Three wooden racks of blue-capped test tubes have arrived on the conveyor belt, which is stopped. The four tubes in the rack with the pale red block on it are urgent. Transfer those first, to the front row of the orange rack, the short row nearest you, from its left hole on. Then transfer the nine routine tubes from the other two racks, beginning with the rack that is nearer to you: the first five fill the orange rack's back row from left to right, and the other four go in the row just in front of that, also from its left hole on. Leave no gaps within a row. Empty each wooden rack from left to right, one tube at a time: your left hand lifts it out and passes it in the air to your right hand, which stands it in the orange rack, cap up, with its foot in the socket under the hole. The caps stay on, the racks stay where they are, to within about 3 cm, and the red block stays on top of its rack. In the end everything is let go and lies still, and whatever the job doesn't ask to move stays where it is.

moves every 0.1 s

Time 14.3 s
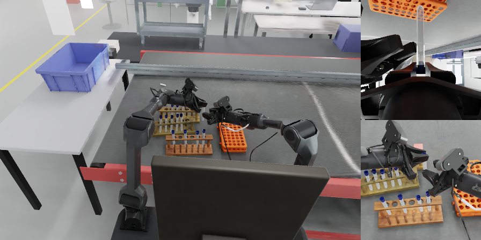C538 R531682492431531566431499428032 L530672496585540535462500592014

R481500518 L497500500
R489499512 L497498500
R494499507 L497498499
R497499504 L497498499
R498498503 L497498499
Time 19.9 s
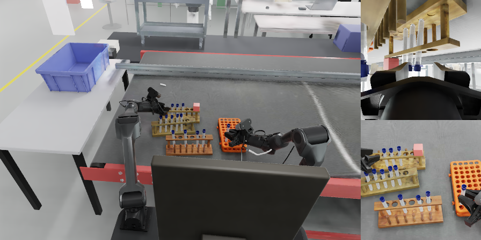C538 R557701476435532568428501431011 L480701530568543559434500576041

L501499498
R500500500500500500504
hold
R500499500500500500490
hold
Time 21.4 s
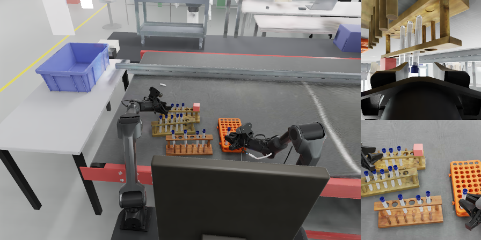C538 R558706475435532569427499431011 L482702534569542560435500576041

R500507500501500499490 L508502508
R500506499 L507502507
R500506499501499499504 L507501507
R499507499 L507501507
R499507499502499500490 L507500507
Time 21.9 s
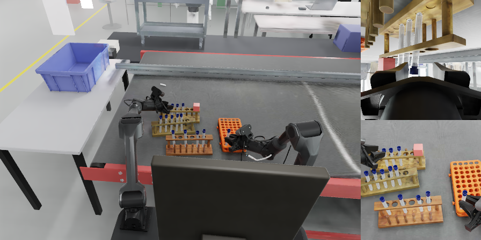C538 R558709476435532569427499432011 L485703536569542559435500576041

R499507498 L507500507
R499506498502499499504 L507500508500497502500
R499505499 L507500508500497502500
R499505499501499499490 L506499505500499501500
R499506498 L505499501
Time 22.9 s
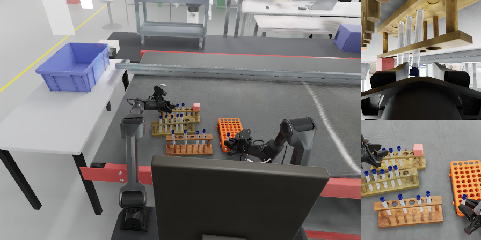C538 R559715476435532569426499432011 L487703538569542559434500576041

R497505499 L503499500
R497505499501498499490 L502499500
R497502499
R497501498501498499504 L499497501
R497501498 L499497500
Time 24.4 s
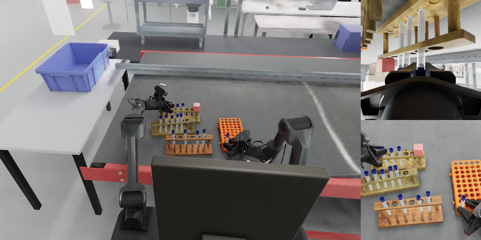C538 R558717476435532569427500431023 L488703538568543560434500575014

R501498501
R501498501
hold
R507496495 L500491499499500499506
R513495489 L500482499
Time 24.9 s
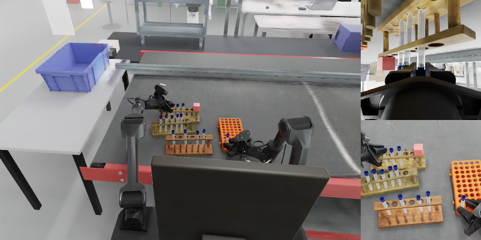C538 R559717475435532569427500431024 L488702538568543559434500575014

R517480483 L500468499
R517466480 L500456498
R512452486 L500447498
R507447491 L500445498
R494452510498500500500 L498445489
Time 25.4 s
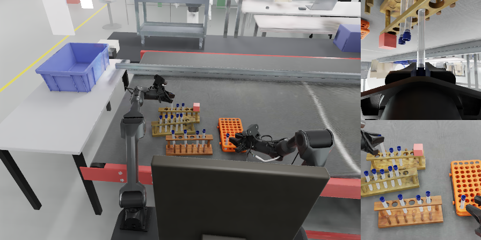C538 R563700470433531568429502430024 L489685537569543558436501576014

R483458528498500501500 L496446481
R478469536 L505457477502500500500
R478476537498501502500 L515469477502501500500
R481485535497501501500 L522483479501502499500
R482488534497502501508 L531495481500504499500
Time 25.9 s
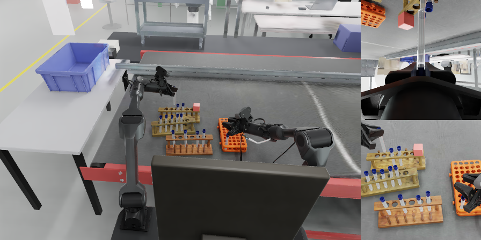C538 R554688483431530566431502427026 L494670526572544554439501580014

R482487533497502501508 L535500482501504499500
R482485532497502501500 L536501484502504499500
R486487528498502501500 L536500486502504499500
R490489523498503501500 L536499487503503499500
R493491519498503501500 L535500488502503499500
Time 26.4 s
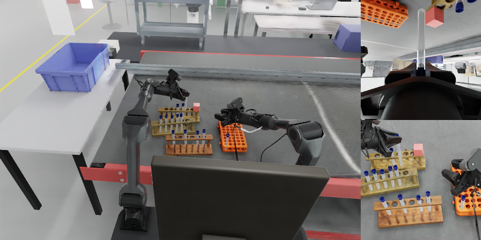C538 R546684493430531564433501426031 L510671516577545545449501586014

R497493514498504501500 L535500488502503499500
R501494509499504501500 L536501487502503498500
R503495507499504501500 L535501488502502498500
R504495506500504501500 L533501489502502498500
R504495506500505501500 L529501492502501499500
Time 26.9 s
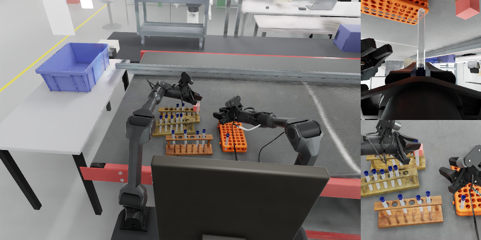C538 R545683494429532563433501426031 L525671508582544538457501590014

R504495506500505501500 L524501494502501499500
R504495505500504501500 L520501497
R503495503 L516502499501499499500
R501496501 L509502503
R501496501 L507502504
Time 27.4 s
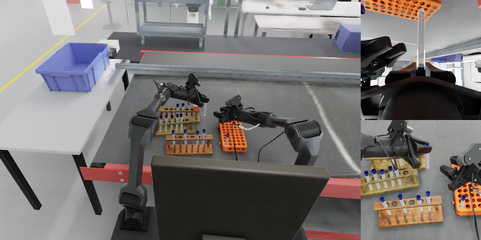C538 R546683496432532566431500428031 L533670504583544534462501592014

R501497500 L506502504501497499500
R500497499 L507502504
R500498499 L508503503501498499500
L508502503
L508502503
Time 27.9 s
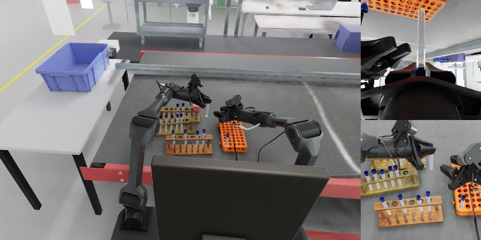C538 R546682496432531566430500428031 L536671502584544532464501593014

L506503505501497499500
L503502506501497499500
L501502507501497499500
L500502508501496499500
L500502508501496499500
L500502508501496499500
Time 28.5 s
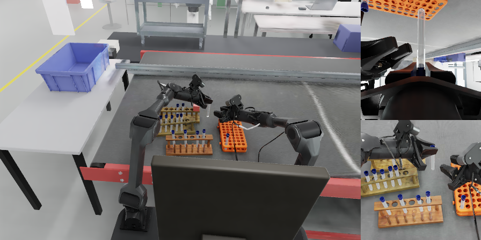C538 R546682496432531566430500428031 L537671502584543533463500593014

L500502506
L500502504
L500502502
hold
hold
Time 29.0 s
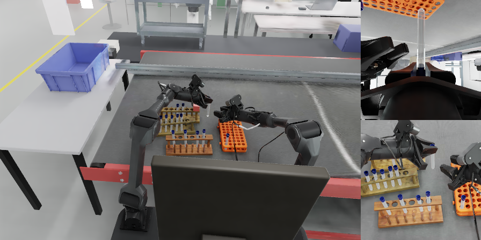C538 R546682496432531566430500428031 L537671503583542536461500592014

hold
hold
R492499504
R483497507
R476497513
R473500517
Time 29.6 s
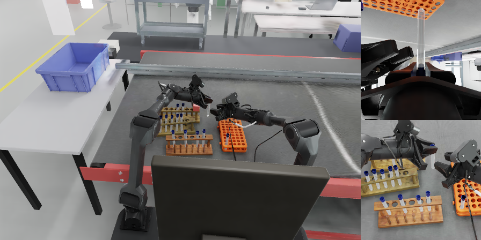C538 R540680498431530566432502427031 L537671503583542535461500592014

R478504519
R482505519497502500500
R490504513
R496504507
R499504503499501500476
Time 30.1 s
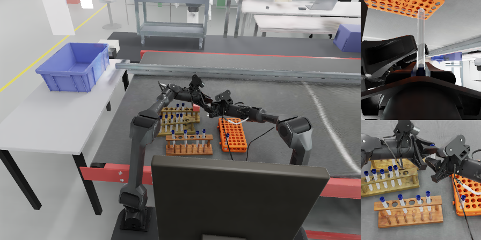C538 R534680502431531566431500428025 L537671503583542535461500592014

R500503502500500499476
R500503502500500499489
R499503502
R499503501
R500502501
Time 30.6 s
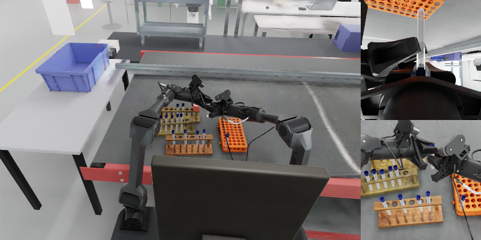C538 R534680503432531566430500428012 L537671503583542536460500592014

R500502500 L501500499499501500523
R500502500 L501500499499501500523
L501499499500501500512
hold
hold
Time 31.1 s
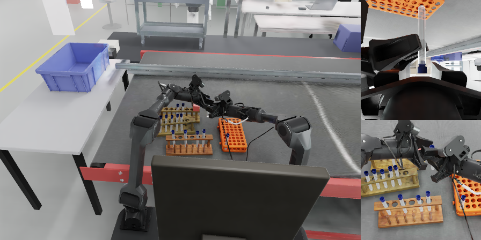C538 R534681503432532566431500428012 L537671503583542535461500592036

hold
L490497497
L479494494500499500500
L468501501499496501500
L461506510499492502500
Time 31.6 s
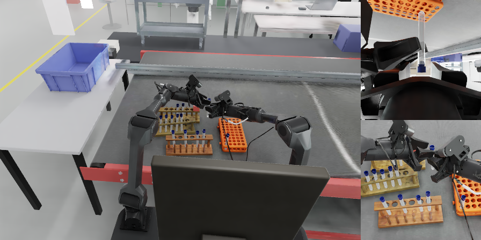C538 R534681503432532566431500428012 L531671503583544536460501592036

L461512515498490502500
R504500496 L462516518498489503500
R509501492 L461518521499488503500
R513501490500501500490 L461519523499487504500
R510499492 L471514517500491503500
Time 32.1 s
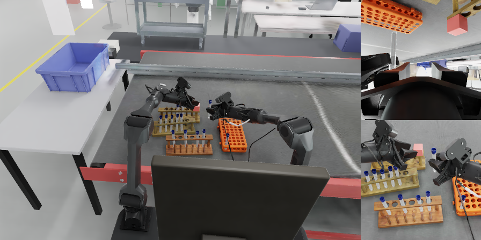C538 R536682501432533566431502428011 L518677509576547545448503585036

R515499488 L471515517500491503500
R521502482499501502490 L467520519499489504500
R525503478 L463525522498488504500
R518502484 L470522518498490504500
R519502483499501502490 L469523518497490504500
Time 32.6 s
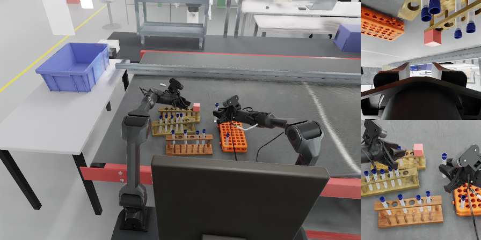C538 R544682494433533566430502428011 L507683516569550553438502579036

R522504480 L466524520497489504500
R526506476498502502490 L462526522497488504500
R519505482 L469520517498490504500
R519507481 L468521517498490504500
R522508478498500501490 L466522519498489504500
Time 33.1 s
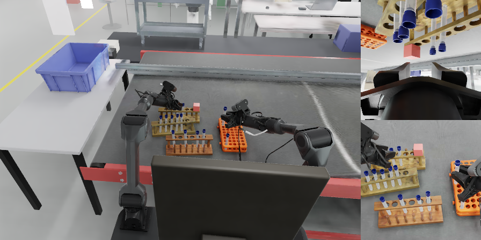C538 R553682485434532568428502430011 L497691522560554559429502571036

R526510475 L464525521498488504500
R528513473497501500490 L471525519499491504500
R529516472496501501490 L479523516500493504500
R525517475496501502490 L486519512501496503500
R517529483496501502490 L492510508502497503500
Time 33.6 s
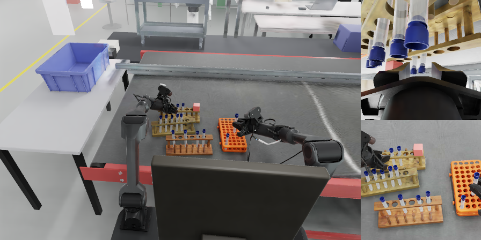C538 R565684474435532569428504431011 L489701527553558562423503564036

R511538490496501503490 L493503505502498502500
R507538495496501502490 L493499503502498502500
R503536502496501503490 L494499502
R498533506495501504490 L494499502
R496530507496501504490 L494499501
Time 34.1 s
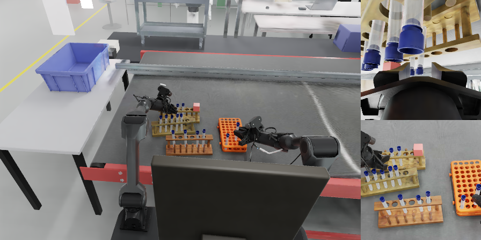C538 R567695473436533569428505431011 L489702528553557563423502563036

R496526506496501504490 L495499501
R495522504496500504490 L496500500
R493516504496500504490 L497500499
R491512504497500504490 L498500499
R490510505497500504490 L499498499
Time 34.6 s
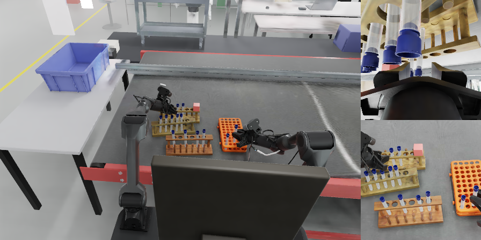C538 R566700474436534569427504431011 L488702528552558563422501563036

R491509506497500504490 L500497500
R491508508497500504490 L500498500
R493507507497500503490
R495507505498500503490
R497508503497500502490
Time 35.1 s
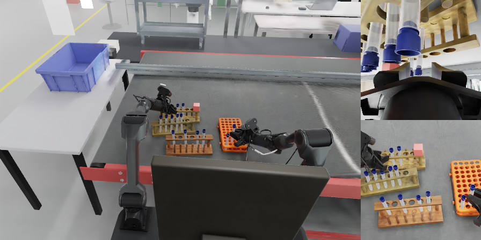C538 R564700476436533569427503431011 L488702528552558563422500563036

R498507503497500502490
R497507502497500503490
R497507502497499503490
R497505501498499503490
R498500501
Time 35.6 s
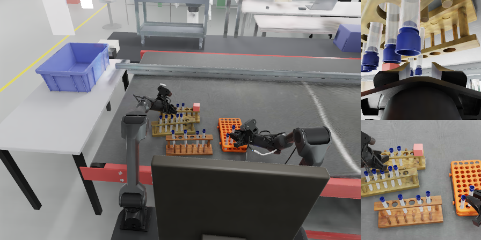C538 R563703476436535568427501431011 L488702528552558563422500563036

R498498500
R499498500
hold
hold
hold
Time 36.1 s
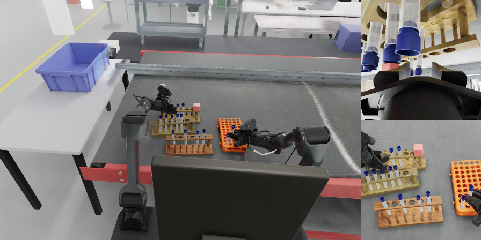C538 R563702476435534568428500431011 L488702528552558563422500563036

hold
R501502499 L503500501
R502504498501501501490 L505501502499501500500
R503506498 L506501503
R504509497 L508503505
R503512497 L510507505
R503511497 L511508504
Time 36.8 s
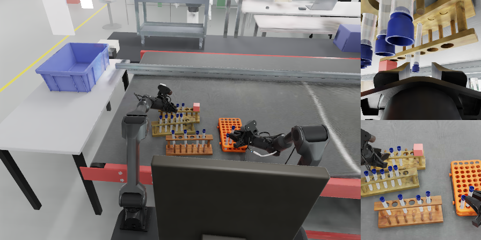C538 R563704477435532569427499431011 L488701530551557564422499562036

R502511497 L511508504
R502511497 L511507505
R502511497 L510507504
R502511497 L511506504
R502511496 L511506504
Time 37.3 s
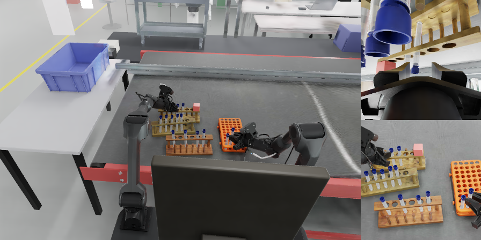C538 R563707477435532569427499431011 L490702533551558564422499562036

R501510496 L511505504
R501510496 L511505504
R501510496 L512505504
R501510496501499499490 L511504503
R500510495 L512504504
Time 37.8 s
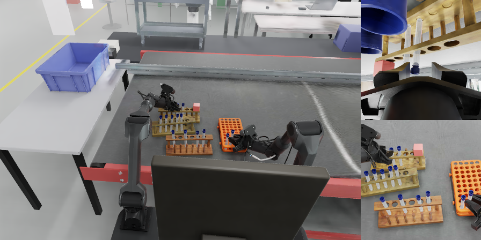C538 R563710477435532569427499432011 L492702535551558564422500562036

R501510496 L512503504
R501509495 L511503504
R500509496 L508503502
R500509497 L505502502500501500500
R500508497 L504502501
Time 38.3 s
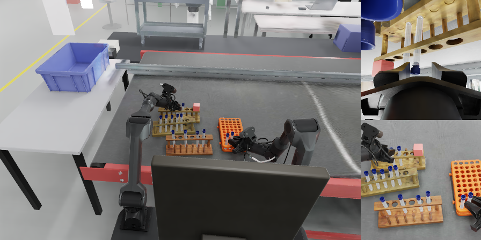C538 R563713477435532569427499432011 L494702537551558563422500563036

R499506496 L504501501
R500503495 L504501501
R500501495 L504501501
R499501495 L504501500
R499501495 L504501500
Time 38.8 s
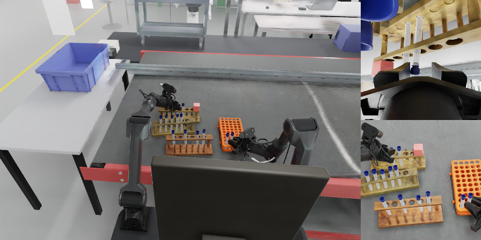C538 R563714477435532569427499432011 L494703537551558563422500563036

R499501495 L504501500
R499501495 L504500500
R499500497 L503500499
R500500498500499500504
R500500498500500500490
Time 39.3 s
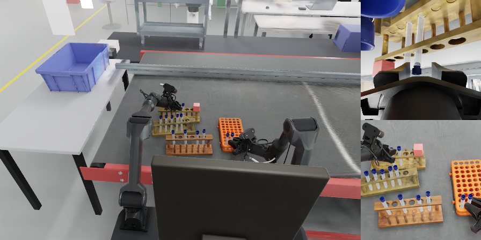C538 R563715477435532569427500432011 L495703537551558563423500563036

hold
hold
hold
hold
hold
R500499500500500500514 L500500500500500500474
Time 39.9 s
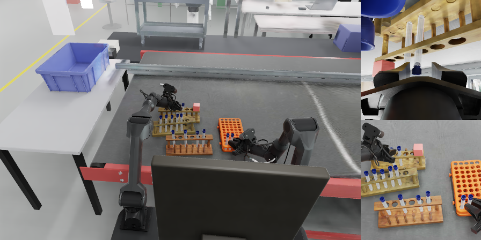C538 R563715476435532569427500432013 L495703537551558563423500563029

R500499500500500500513 L500500500500500500474
R500499500500500500509 L500500500500500500487
hold
hold
hold
R506498494 L500490500500500500505
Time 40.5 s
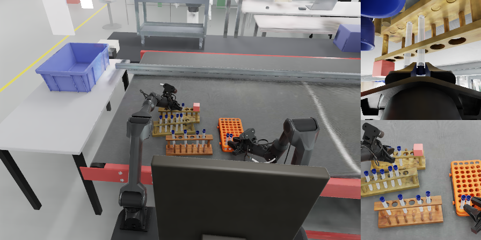C538 R564714476435532569427500432023 L495703537552558563423500563014

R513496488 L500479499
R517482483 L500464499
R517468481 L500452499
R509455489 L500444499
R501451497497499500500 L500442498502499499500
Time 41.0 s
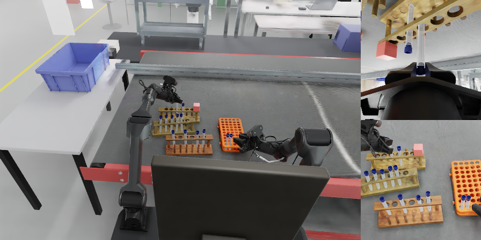C538 R568701470433529569429502430023 L495689537552559562423500564014

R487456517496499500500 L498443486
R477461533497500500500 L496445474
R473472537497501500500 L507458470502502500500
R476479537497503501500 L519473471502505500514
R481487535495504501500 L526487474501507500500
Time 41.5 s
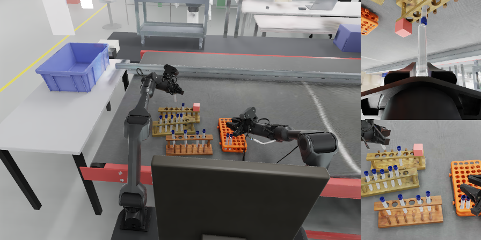C538 R557685479430529565433503426023 L499671526555558560426500567019

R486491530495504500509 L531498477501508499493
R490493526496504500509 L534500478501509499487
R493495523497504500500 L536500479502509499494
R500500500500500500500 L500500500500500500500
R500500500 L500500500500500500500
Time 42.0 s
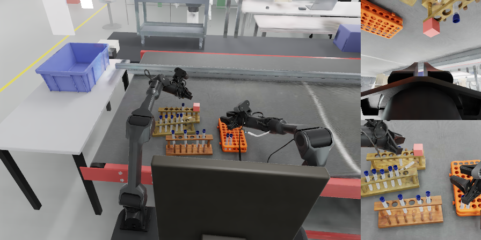C538 R552682483428530563435501424031 L510671517561560552435501576009

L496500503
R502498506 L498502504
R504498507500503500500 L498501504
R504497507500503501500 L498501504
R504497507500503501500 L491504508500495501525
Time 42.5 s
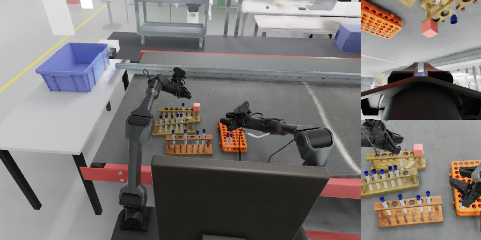C538 R551682482427530561436502423031 L509671517561560552435501576015

R504497508500504501500 L483507512500491501525
R503498507500503501500 L471510517501486503513
R503498507499503500500 L461511522501482503500
R503500505 L462508522502483503500
R503502503 L458507521503482503500
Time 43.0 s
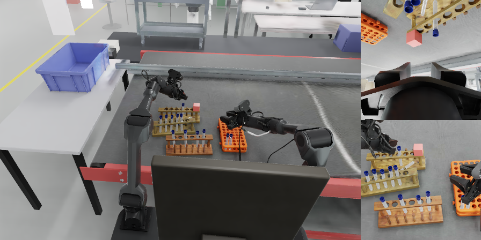C538 R552681484428529563434502425031 L500676520550564559424499565034

R502504501 L455506520504481504500
R500503500 L457505519504482504500
R500503500 L454504519505482504500
R500502500 L451503519506481505500
L452503518507482505500
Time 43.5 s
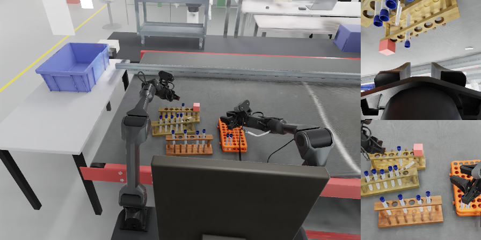C538 R552682484429530563434501425031 L485679525532565568412493548034

L450501517508482505500
L448499515509482505500
L449497514510483506500
L448495513511484506500
L447493512512484507500
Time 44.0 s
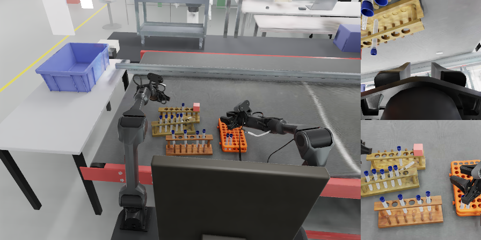C538 R552682484429530563434501425031 L467682527513563577405486528034

L448492511513485507500
L447489508514486508500
L447487506516487508500
L449485505517488508500
L451483500519491508500
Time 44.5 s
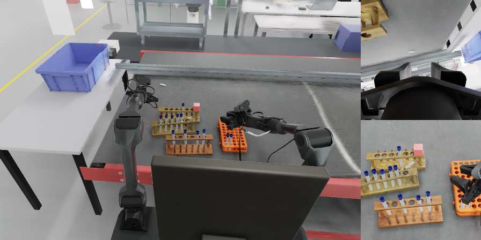C538 R552682484429530563434501425031 L448682526494553584403478506034

L453482496521494508500
L461482495520497508500
L476487487521505505500
L489492477521512503500
L508500472516518498500
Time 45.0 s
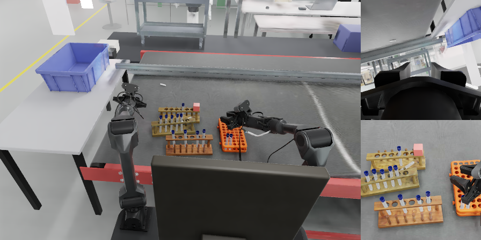C538 R552682484429530563434501425031 L434680518490534593403474499034

L522506472510522495500
L524507478506519494500
L528512478502519493500
L529517475499519492500
L527519476498517492500
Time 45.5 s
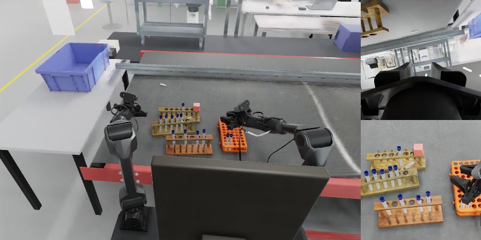C538 R552682484429530563434501425031 L442683507513529595403482519034

L527521474496516491500
L527523472494516490500
L526523474493514489500
L523531479492515491500
L521539483492516492500
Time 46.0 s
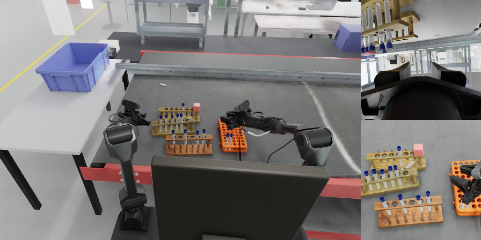C538 R552682484429530563434501425031 L451689497532533589407493536034

L517539488493515494500
L513547495493515495500
L510551500493515497500
L508549503494514498500
L508544505496513499500
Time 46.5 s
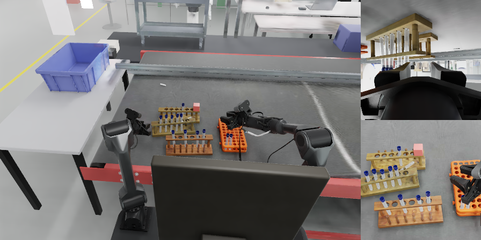C538 R552682484429530563434501425031 L455705495547539579415498552034

L508538506498511498500
L509533505498510498500
L508528504498508497500
L507521502499507497500
L508517502499505496500
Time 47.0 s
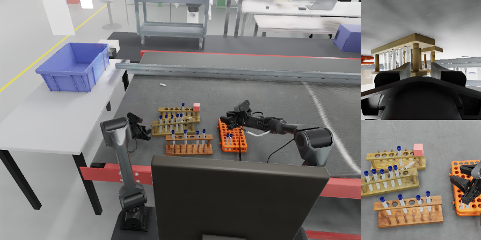C538 R552682484429530563434501425031 L456715497553542574419498559034

L510515502500505496500
L510514502500504496500
L511513503500504496500
L511512503500503495500
L511512504500503495500
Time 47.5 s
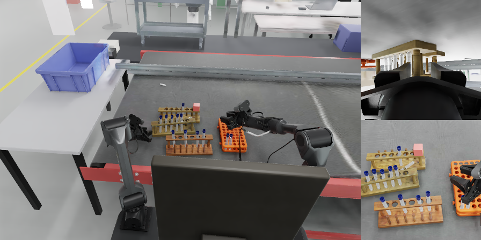C538 R552682484429530563434501425031 L457718499554542573420497560034

L510511503500503495500
L508508502500503496500
L507506500500503496500
L507505499500503496500
L507506499499503496500
